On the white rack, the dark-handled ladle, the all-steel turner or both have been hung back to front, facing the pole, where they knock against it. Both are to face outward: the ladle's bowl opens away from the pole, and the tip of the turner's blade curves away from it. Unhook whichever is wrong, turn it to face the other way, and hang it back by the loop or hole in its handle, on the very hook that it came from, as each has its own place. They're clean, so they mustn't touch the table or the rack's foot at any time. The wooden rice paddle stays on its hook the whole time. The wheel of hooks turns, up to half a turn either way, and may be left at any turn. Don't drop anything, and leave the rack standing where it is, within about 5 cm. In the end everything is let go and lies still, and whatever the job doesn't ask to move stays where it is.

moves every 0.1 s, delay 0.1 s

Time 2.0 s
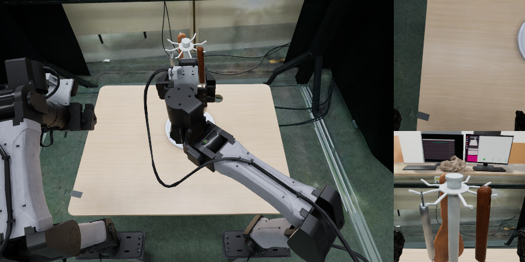C559 R499617366499501600600493501094 L412643346501584554599494508094

hold
hold
R499503500
R499503500
R499502500
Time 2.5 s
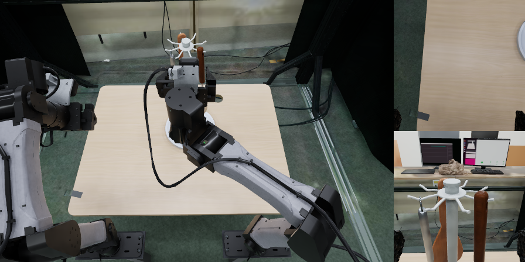C559 R499616366500499600600493500094 L412643346501584554599494508094

hold
hold
R495498507
R491494514
R485492523
R482485529
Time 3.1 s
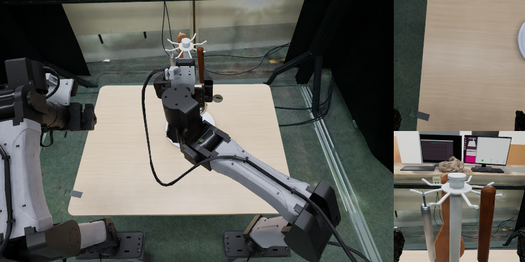C559 R496618368500501600600491500094 L412643346501584554599494508094

R485484528502500503500
R488485526502500503500
R490487518
R492486512502500503500
R495485506502500503500
